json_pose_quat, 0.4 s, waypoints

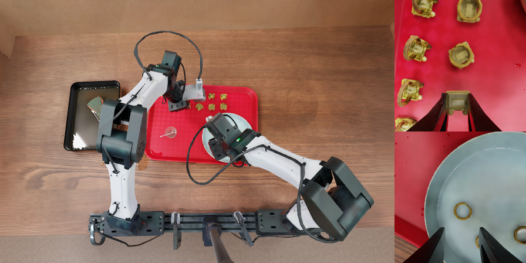R 250 -39 65, 30 16 -94, 41 -91 -3, 34. L 412 73 35, 3 -35 -94, -99 -10 1, 20. Camera 15 30 928, 31 1 -95, -2 -100 -1
{"right": {"position": [0.250, -0.039, 0.065], "rotation": [0.049, -0.963, -0.207, -0.164], "gripper": 0.034}, "left": {"position": [0.412, 0.073, 0.035], "rotation": [0.120, 0.731, -0.659, 0.129], "gripper": 0.020}}

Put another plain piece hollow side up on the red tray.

{"right": {"rotation": [0.049, -0.963, -0.208, -0.165], "gripper": 0.035}, "left": {"position": [0.414, 0.074, 0.042], "rotation": [0.114, 0.732, -0.658, 0.135], "gripper": 0.008}}
